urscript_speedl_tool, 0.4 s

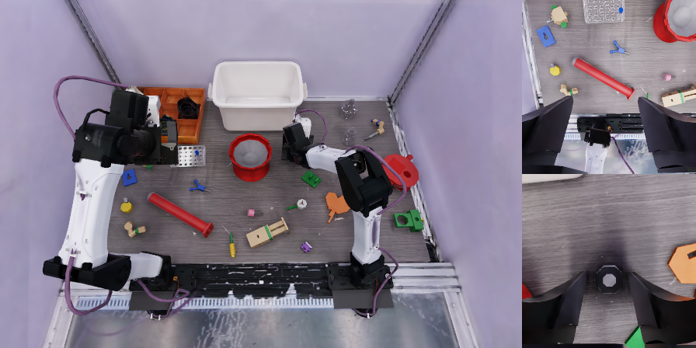R 136 949 630, 5 71 70, 100 0 -7, 58. L -266 643 415, -1 82 57, 100 0 1, 86. Camera 968, 0 87 49, 100 0 0

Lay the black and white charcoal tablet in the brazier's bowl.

speedl(in_tool([0.001, -0.001, 0.002, 0.01, 0.00, 0.00]), a=5) # right
rq_move(202) # right
speedl(in_tool([0.000, 0.000, 0.000, 0.00, 0.00, 0.00]), a=5) # left
rq_move(0) # left
